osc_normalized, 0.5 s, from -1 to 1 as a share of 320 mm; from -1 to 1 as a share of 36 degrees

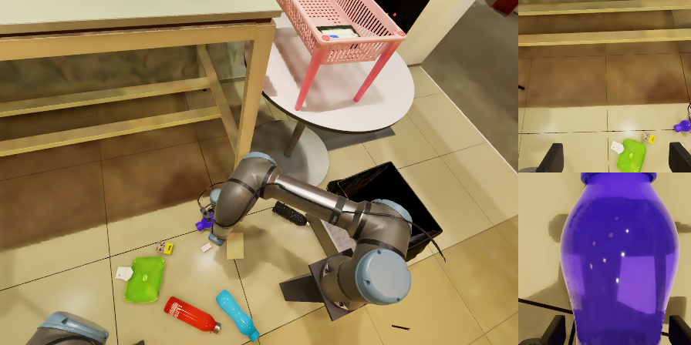R 500 -138 33, 1 0 -100, 97 24 0, 87. L 371 439 1053, 48 0 -88, -2 -100 -1, 88. Camera 86 -14 1394, 40 -29 -87, -34 -93 15

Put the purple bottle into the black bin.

[-0.002, 0.000, 0.006, -0.002, 0.003, 0.002, 0.22, 0.000, 0.000, 0.000, 0.000, 0.000, 0.000, -1.00]
